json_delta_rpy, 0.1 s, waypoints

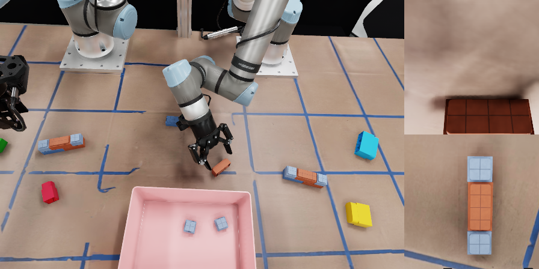R 468 -420 181, 0 0 -100, 97 24 0, 50. L 531 124 45, 55 44 -71, -62 78 0, 83. Camera 812 19 714, -49 6 -87, 2 100 6

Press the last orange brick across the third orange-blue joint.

{"right": {"position": {"x": 0.6, "y": -0.8, "z": -0.1}, "rotation": {"roll": -0.2, "pitch": -0.1, "yaw": 0.6}}, "left": {"position": {"x": 0.0, "y": 0.0, "z": -10.0}, "rotation": {"roll": 0.3, "pitch": -0.1, "yaw": -0.3}}}
